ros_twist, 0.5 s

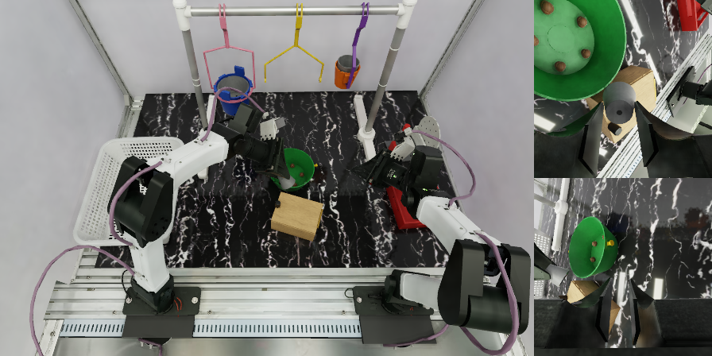R 334 -236 129, 75 51 -41, 16 -75 -64, 20. L 325 -20 123, 8 -75 -66, -41 -63 66, 35. Camera -119 10 850, 51 2 -86, 0 -100 -2

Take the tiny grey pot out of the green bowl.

right_twist: {linear: {x: -0.035, y: 0.113, z: 0.007}, angular: {x: 0.30, y: -0.06, z: 0.02}}
right_gripper: {position: 0.021}
left_twist: {linear: {x: -0.004, y: 0.019, z: -0.001}, angular: {x: -0.30, y: 0.23, z: 0.06}}
left_gripper: {position: 0.022}
